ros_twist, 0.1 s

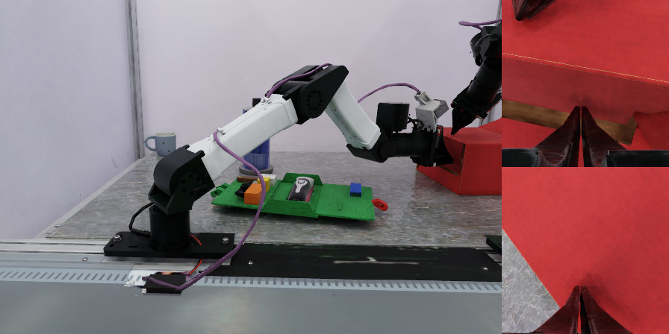R 409 -324 142, 67 -9 -74, -59 -66 -46, 0. L 381 -300 73, 29 -96 -4, -96 -29 -1, 0. Camera -551 157 300, 96 4 -26, 4 -100 0

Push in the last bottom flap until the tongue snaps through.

right_twist: {linear: {x: 0.000, y: 0.000, z: 0.000}, angular: {x: 0.00, y: 0.00, z: 0.00}}
right_gripper: {position: 0.000}
left_twist: {linear: {x: -0.007, y: 0.028, z: -0.009}, angular: {x: 0.03, y: 0.02, z: -0.02}}
left_gripper: {position: 0.000}
